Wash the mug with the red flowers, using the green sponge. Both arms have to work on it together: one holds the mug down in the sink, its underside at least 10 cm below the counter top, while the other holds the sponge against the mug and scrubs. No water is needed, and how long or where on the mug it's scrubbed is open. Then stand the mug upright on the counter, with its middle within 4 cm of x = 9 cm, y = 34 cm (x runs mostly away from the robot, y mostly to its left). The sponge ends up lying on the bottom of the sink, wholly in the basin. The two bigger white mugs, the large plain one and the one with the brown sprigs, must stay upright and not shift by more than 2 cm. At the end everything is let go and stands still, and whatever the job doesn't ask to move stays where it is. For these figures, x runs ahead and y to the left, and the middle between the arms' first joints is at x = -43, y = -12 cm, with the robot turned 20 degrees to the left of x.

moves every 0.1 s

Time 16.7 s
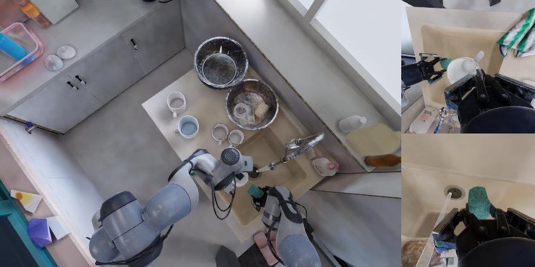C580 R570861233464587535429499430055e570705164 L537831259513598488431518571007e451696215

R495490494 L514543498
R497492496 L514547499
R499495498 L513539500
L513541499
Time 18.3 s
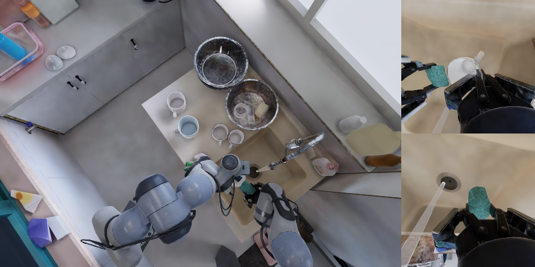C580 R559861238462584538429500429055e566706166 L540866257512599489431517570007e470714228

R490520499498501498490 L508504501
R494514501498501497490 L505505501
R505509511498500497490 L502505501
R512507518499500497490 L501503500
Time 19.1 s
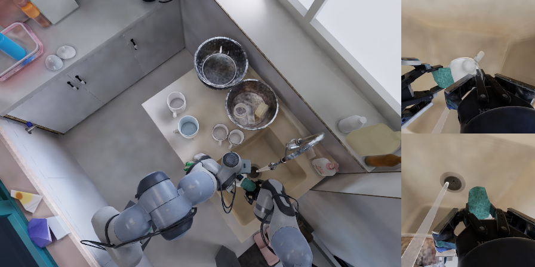C580 R562863242463585538430501429055e567709169 L542867258513598486431519570007e470716230

R500512502497501499490 L498498500
R491511494 L498498500
R486510488 L499498500
R481509483 L499498500
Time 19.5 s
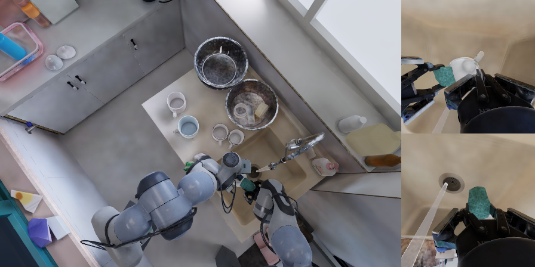C580 R560864241463585538429500430055e567710170 L542868258513598486431519570007e470716230

R484508485 L499498500
R489507488498499498490 L499498501
R498506498497499498490 L500497502
R506505505497499498490 L501497502
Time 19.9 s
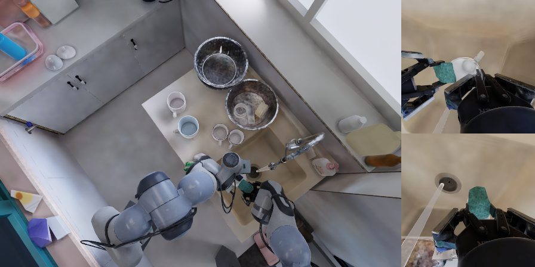C580 R558865240463585538429500430055e567710170 L541868257513598485431519570007e470716229

R512506511497499498490 L501497502
R518506517497500498490 L501497502
R516507516 L500497501
R512509513 L499498499
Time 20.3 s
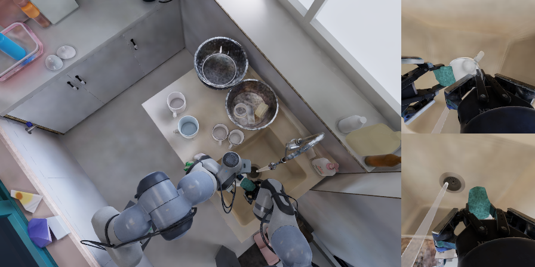C580 R561864243463585538430501429055e567710170 L542867258514598486431519570007e470716229

R501511502 L498499498
R492512494 L497501497
R486513488 L497501497
R481513482 L498500497
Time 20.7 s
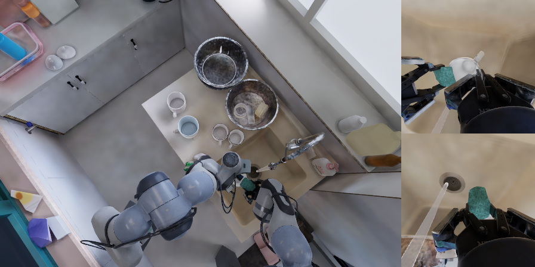C580 R561864242463585538429501430055e567710170 L542867258513598486431519570007e470716229

R483512484
R487511488497499498490e492503505
R497509498497499498490e494505507 L503497501
R505509505497499498490 L503497502
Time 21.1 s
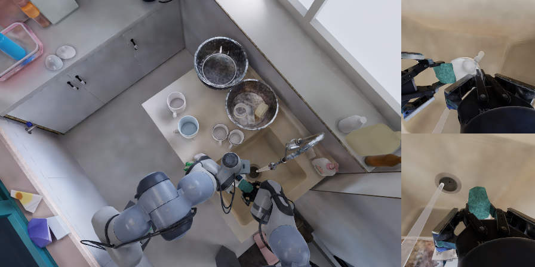C580 R558865240463585538429501430055e566710170 L541868257512598486431519570007e470716229

R512509512 L504497502
R517509517 L503497502
R515510515 L502498500
R512512512 L500500497
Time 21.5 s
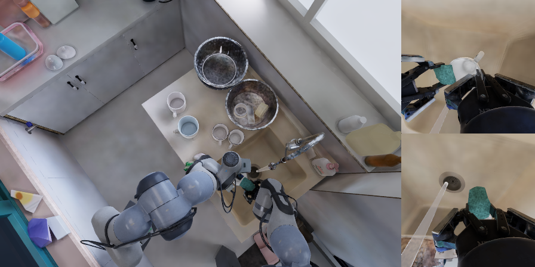C580 R561864243463585538430501429055e566710170 L542867259514598487431519570007e470715229

R502514502 L498501495
R493515495 L498502495
R498508490 L497502495
R503501486 L498501496
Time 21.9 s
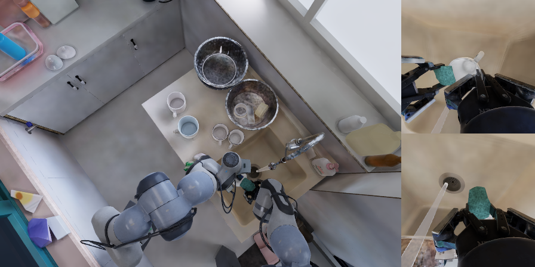C580 R561865242463585538429501429055e566710170 L542867258513598486431519570007e470715229

R511496482 L499500498
R516493480
R519490479 L499500503
R517489480 L498501504
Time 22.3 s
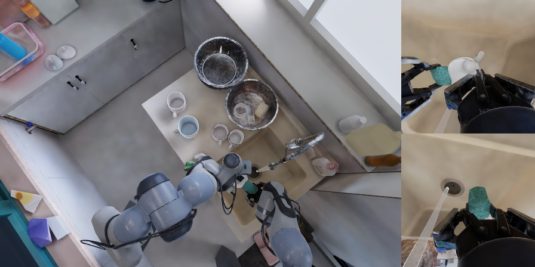C580 R565864238465586537428501430055e566708168 L543866257513598486431519570007e470715228

R512491483 L497503504
R506489488 L496504503
R503488491 L497504502
R501487493 L498504501
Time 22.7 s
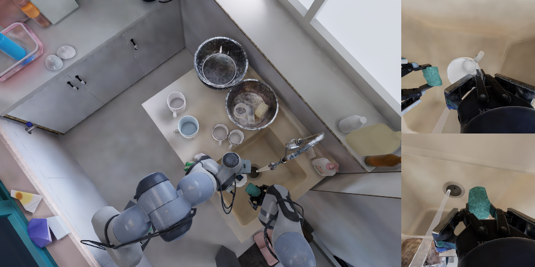C580 R567862235465586537428501430055e567706166 L542866258513598486431519570007e470715229

R501486494 L500503501
R502486494 L501502500
R502486494 L502502500
R502489494 L502502500
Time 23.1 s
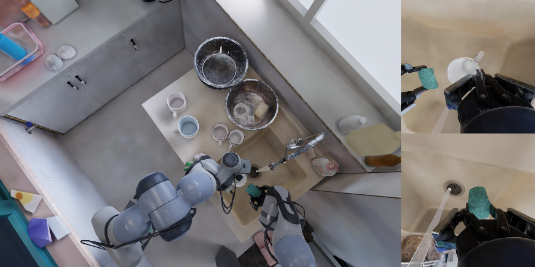C580 R568859235465586537429501430055e566704164 L541866258513598486431519569007e470715229

R501492495 L502502500
R500494495 L502502500
R500496496 L502502500
R500496496 L502502501
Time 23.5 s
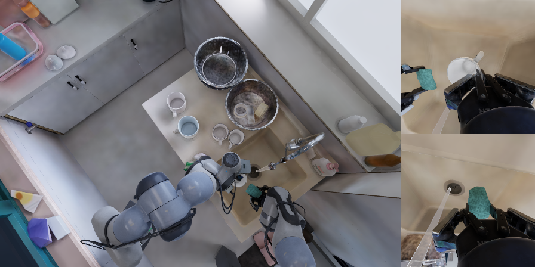C580 R568858234465586537429501430055e566703163 L541866257513598486431519570007e470715229

R501496496 L501502501
R501496497 L501502501
R500497498 L501502501
R499498499 L501502501
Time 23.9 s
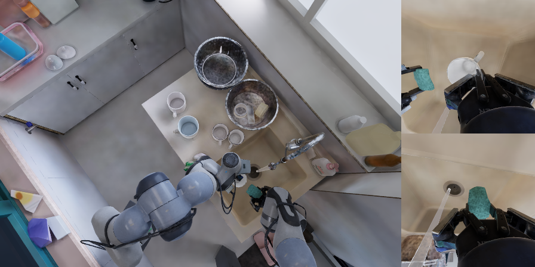C580 R568857233464586536429500430055e566703162 L541867258513598486431519570007e470715229

hold
hold
hold
hold
hold
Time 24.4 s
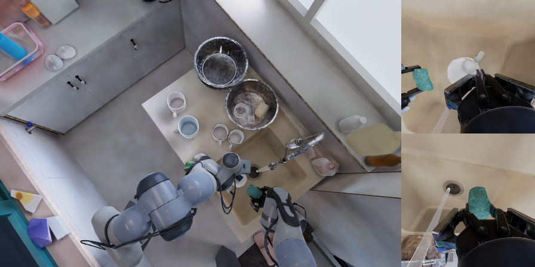C580 R568857233464586536429500429055e566702162 L541867258513598486431519570007e470715229

hold
hold
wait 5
R500504502 L499488501
R499507503498500498490 L498476501
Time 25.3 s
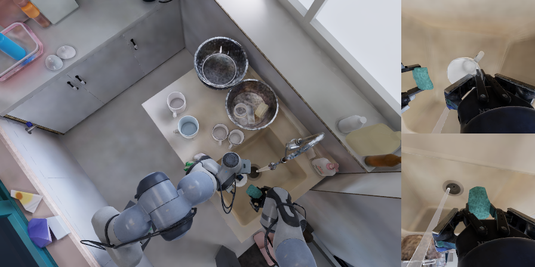C580 R568857233464586536429500429055e566702162 L542867258513598487431519570007e470715229

R498510504497500497490 L496462502
R498514505496500496490 L493449502
R498517507496500495490 L490441501
R498519509495500494490 L487438501501501501493
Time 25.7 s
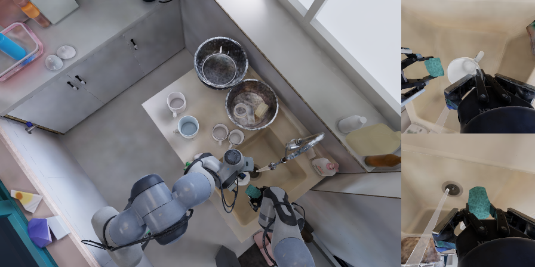C580 R567858233466588534429499429055e565703163 L545856260515598485432521570007e466710227

R497521510495500494490 L482439500
R497521511495500494490 L480441500501501503493
R498519510496500495490 L480456499501500503493
R499519510496501495490 L480457501502499503493
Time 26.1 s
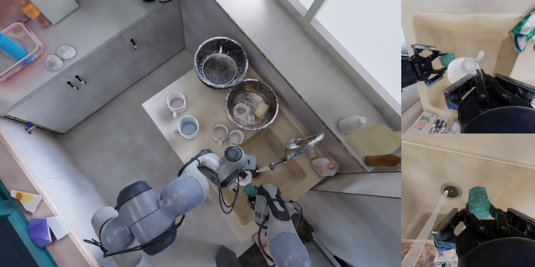C580 R565861234469590530429499429055e564705166 L544841261516598485433522571007e458702222

R500519511496501495490 L480456502502499503493
R500519511496500495490 L480451502502499503493
R500517510497500495490 L482458502501499503493
R500518510497500495490 L480457507502499503493
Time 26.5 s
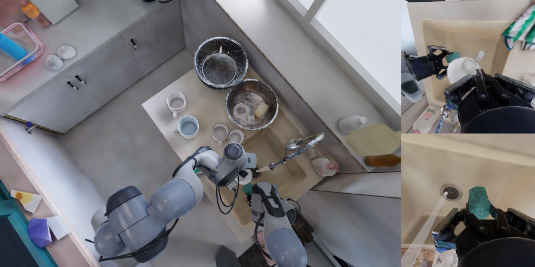C580 R564864236471592527429499429055e563707168 L542829262515598485434522572007e453698218

R500519509496500494490 L478458512502499503493
R500521510496500494490 L477455517502499503493
R501518509497501495490 L480463514501499503493
R501519509497501495490 L479466521
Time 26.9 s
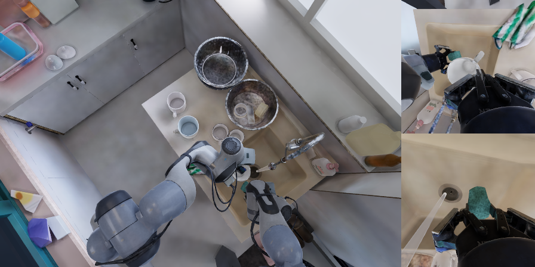C580 R563866237474593524429499429055e562709171 L538819266515598485434521572007e447695216

R502520509496500494490 L478470527
R503521509495500494490 L477471535
R503518508496500494490 L480477529502501502493
R503519509497500494490 L480482532502502502493
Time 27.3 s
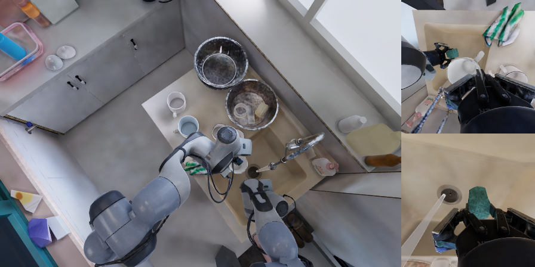C580 R562869238477595521429498429055e559711174 L534813275514598485434521572007e444694216

R503519509497500494490 L479486533501502502493
R503521509496500494490 L477488539501502502493
R504519508497501494490 L481491532
R504520508497500494490 L482494536
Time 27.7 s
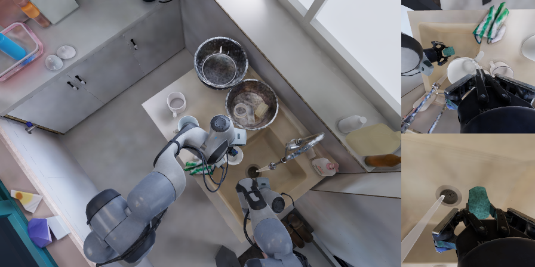C580 R561872239480596518429498430055e557714176 L528810285515598485435521573007e443694218

R504520508497500494490 L483498538501501503493
R504521508497500494490 L482500543501502503493
R505519508498500494490 L485501536501501503493
R505519508498500494490 L484501538500501503493
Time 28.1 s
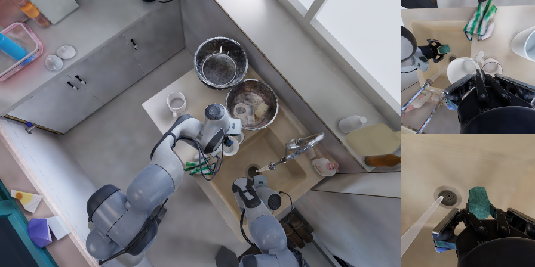C580 R560875240482597515429498430055e554716179 L524809296515598486436521574007e444695222

R506519508498500494490 L484500540500501503493
R506520508498500494490 L482499544500502503493
R506518507498500495490 L485499537501502503493
R506518507498500495490 L484500538501501503493
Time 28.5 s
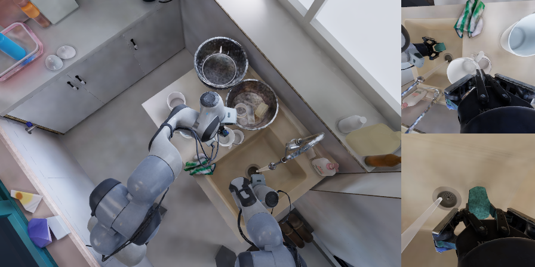C580 R560878240484598513429498430055e552718181 L519810307515598485436521574007e445698227

R506519507498500495490 L484500539501501503493
R506519507499499495490 L482499544500502503493
R506517506499499495490 L484499536500502503493
R506517506499499495490 L484499539500501503493
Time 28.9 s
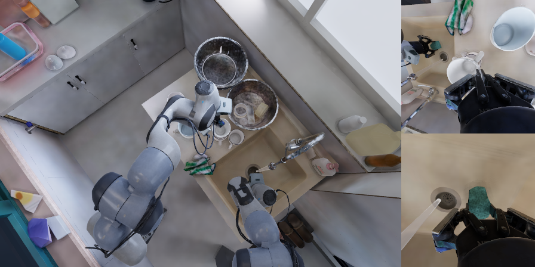C580 R559881241485598512429498430055e551721182 L515810318515598485437521575007e446701233

R507518506499500495490 L483500540500501503493
R507518507499500495490 L482499544500502503493
R507517507499499495490 L485499536500501503493
R507516506499499495490 L485502538501501503493
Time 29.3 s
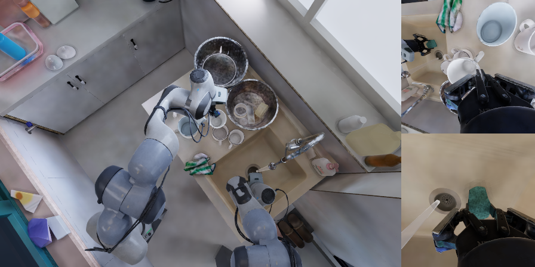C580 R559883241486598511429498430055e550723184 L510810328515598485438521575007e446706239

R507516506499499495490 L485505540501501504493
R507515506499499495490 L485505537500502504493
R507515506499499495490 L488513529500501504493
R507515505500500496490 L492521520500501504493
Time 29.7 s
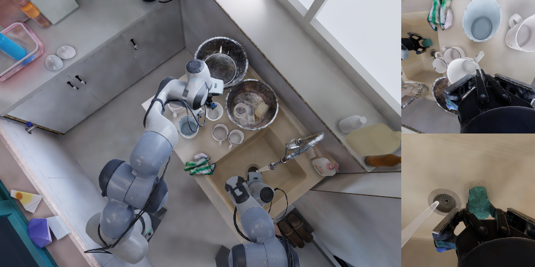C580 R559885241487599509429498430055e548725185 L507812338515598485438521576007e447711245

R507515505500500496490e496515509 L495529511500501504493
R507516505500500496490 L498534505501501503493
R506514505500500497490 L499537505502501503493
R506512505501499497490 L499537504
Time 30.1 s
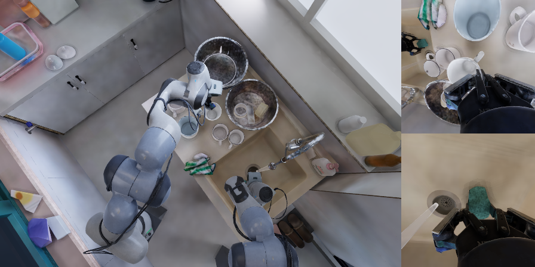C580 R559887241488599509429498430055e548726186 L506823340513598484439521576007e449715249

R505510506501499497490 L500531501
R505509506501499497490 L500526500
R505508505 L500521499
R505508505 L500516498
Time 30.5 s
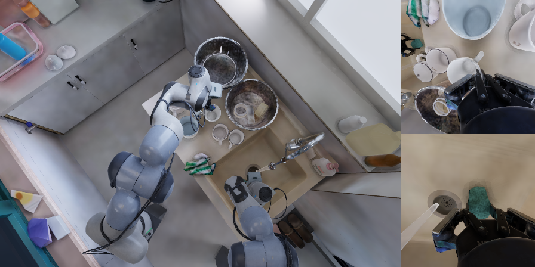C580 R560888242489599509429499430055e548727186 L506832340512598484439520576007e450719251

R504508504 L500513498
R503507503 L500510498
R502504502 L500509498
L500508498
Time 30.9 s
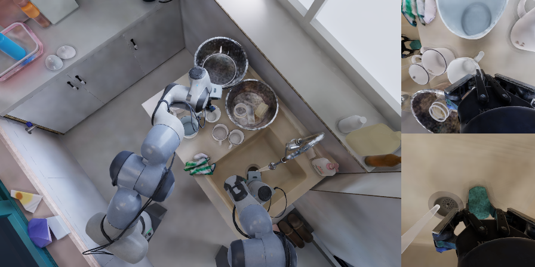C580 R561890242491599510429500430055e548729187 L506835340512598485439520577007e451721252

L500509498
R499497499 L500509498
R500497499 L500508498
R500498498 L500505498
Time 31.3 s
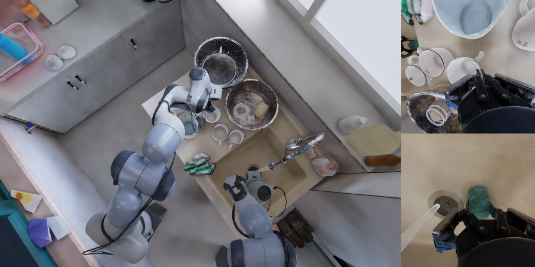C580 R560890243491599510429500430055e548729187 L506838340512598485439519577007e451721253

R501498498 L500503497
R501498498 L500503497
R501498498 L500503497
R501498498 L500503497
R501498498 L500503497
R500498498 L500503497
R499498498 L500503497
R499498498 L499503497
R499498498 L499503497
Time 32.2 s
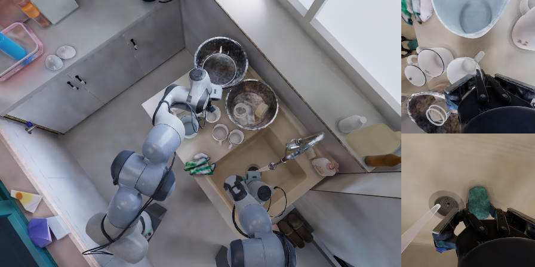C580 R561890243491599510429501429055e548729187 L506838341512598486439519577007e451721252

R499498498 L499502496
R499498498 L498502496
R499498498 L498502496
R499498499 L498502496
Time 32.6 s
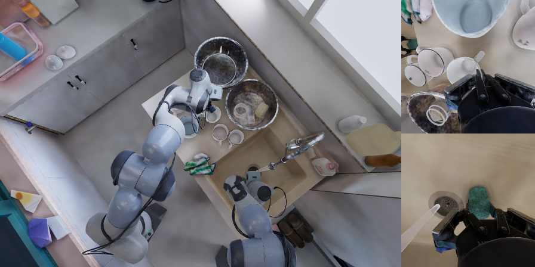C580 R561890242491599510429501429055e548729187 L506838340512598486439519577007e451721252

L498502497
L497502497
L497502497
L497502498
L497502498
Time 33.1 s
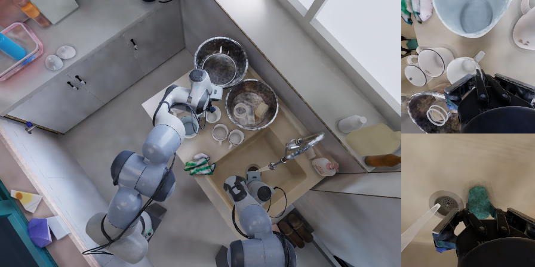C580 R561889242491599510429501429055e548728187 L506838340512598486439518577007e452721252

R500500500500501501525 L497502498499499501521
R500500500500501501525 L497502498499499501521
R500499500500500501525 L497501498499499501521
R499498500500500500518 L498496501500499500509
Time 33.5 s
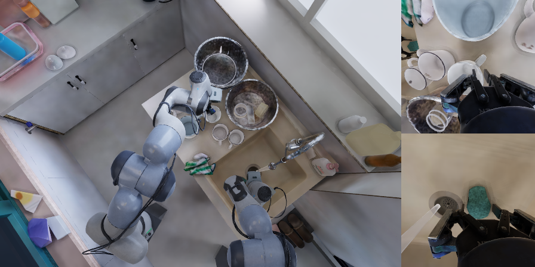C580 R561889242491599510429501430077e547728187 L506840338511598485439519577028e452721252

R499487500500500500505 L499485507
R499477500 L499476509
R499459499 L499466508
R498444498 L499457507
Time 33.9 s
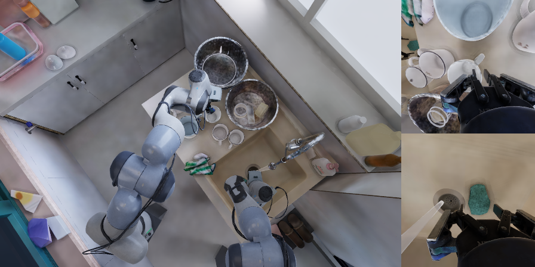C580 R561883243491599511429501430080e545724184 L505837339512598486439519577028e451719251

R497433495498500500500 L499442504499500500506
R496428490 L499430502499500500506
R495427484496500498500 L497422500499499501532
R495429480496500497500 L494418497500499501527
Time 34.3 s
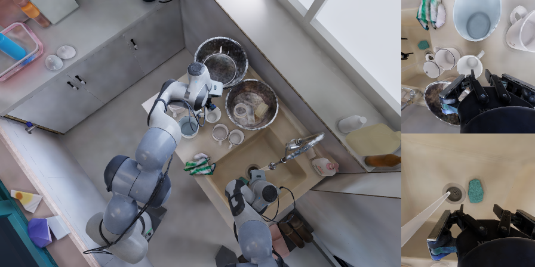C580 R561863243492599509429501429080e541710172 L506819339513598485439520577042e449714247

R495443481496501497500 L493440498500499502525
R496458484497501497500 L493463500501499502512
R498472488497500497500 L494483502
R502481492498500497500 L495495502
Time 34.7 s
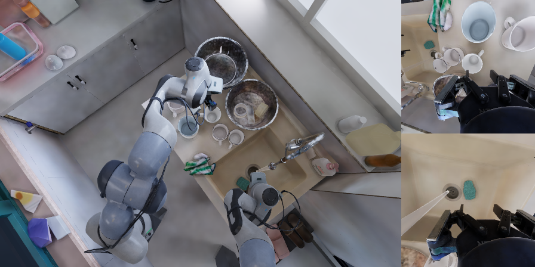C580 R559849238493600506429499430080e539700160 L505808338514598485439520577060e446709244

R503486496498500497500e506492488 L495497502
R504488499499500497500 L496496503
R503488501499500497500 L497495503
R504487501 L499495503
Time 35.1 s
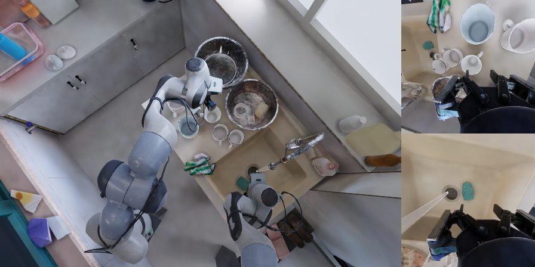C580 R558847236494600504429499430080e540698157 L504808338512598486438519576060e446709244

R504486502 L500494502
R503487502 L500495502
R503490503 L500497501
R503492503
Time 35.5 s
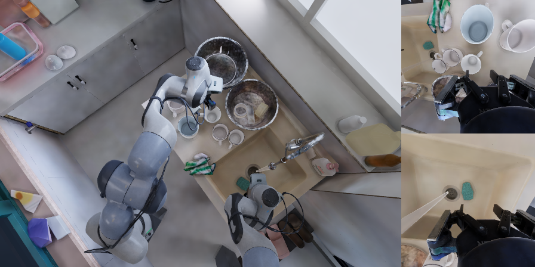C580 R558844235494600504429499430080e541697155 L504807338512598486438518576060e446709244

R503494504
R504495504
R504495505
R504495505
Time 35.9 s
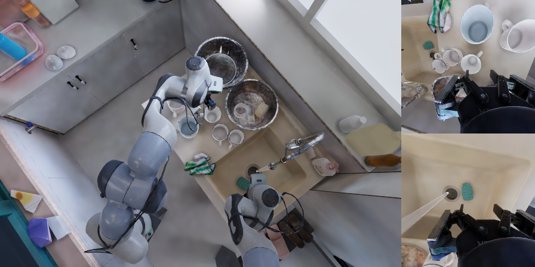C580 R559844235495600503429499430080e541697155 L504807338512598486438518576060e446709244

R503496505
R502497504
R501498504
R501499503
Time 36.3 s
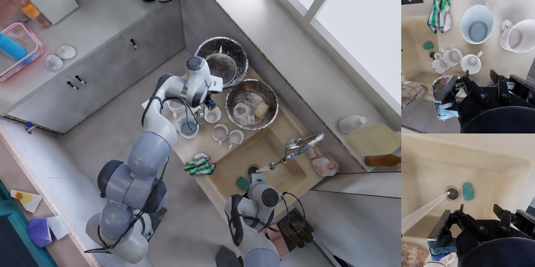C580 R559843236496600504429500430080e541696154 L504807338512598486438518576060e446709244

R501500503
R501501502
R501501502
R501501502
R501501502
R501501502
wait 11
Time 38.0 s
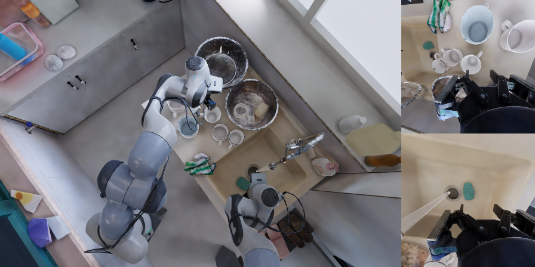C580 R559843236496600504429500430080e541696154 L504807338512598486438518576060e446709244

hold
hold
hold
hold
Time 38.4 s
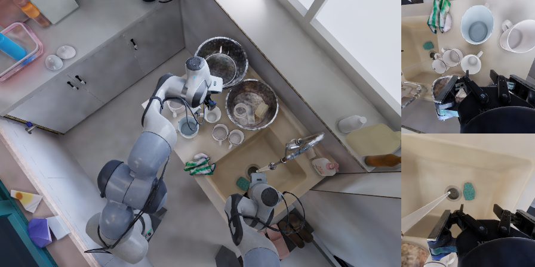C580 R559843236496600504429500430080e541696155 L504807338512598486438518576060e446709244

done
